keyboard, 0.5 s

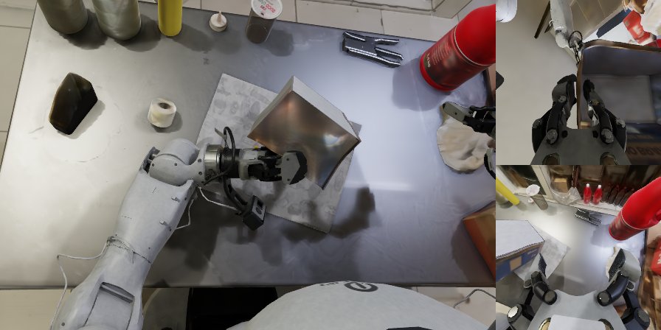R 544 588 322, -24 58 78, 96 3 28, 120. L 231 664 198, 93 -36 -5, 30 72 63, 12. Camera 867, 19 94 27, 98 -19 0

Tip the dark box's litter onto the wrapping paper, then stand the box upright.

L> a12 r45 w5 k14 e4 j5 x6
